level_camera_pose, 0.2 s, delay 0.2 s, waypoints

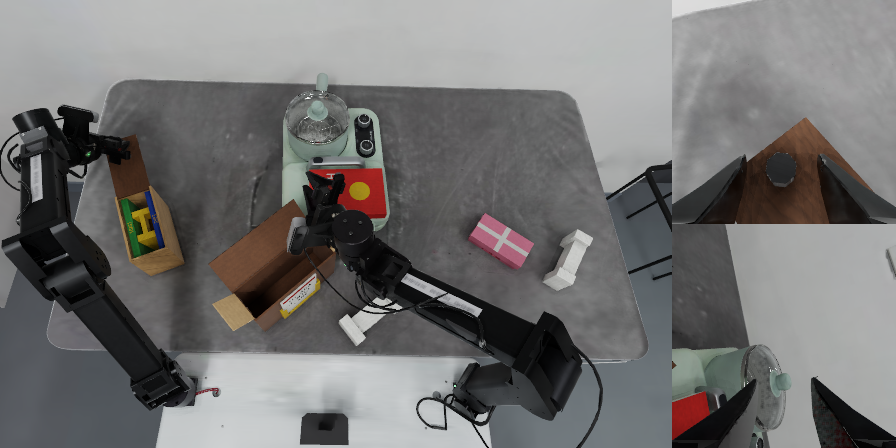R -24 667 364, -47 22 85, 21 -91 35, 30. L -485 809 540, 20 71 68, 96 -1 -27, 40. Camera 941, 4 92 39, 100 -4 0
R494667341453522585521409535030 L379702385520571568596499473040

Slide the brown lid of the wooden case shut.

R494667341452522585522409535031 L378703386518571568597500474040
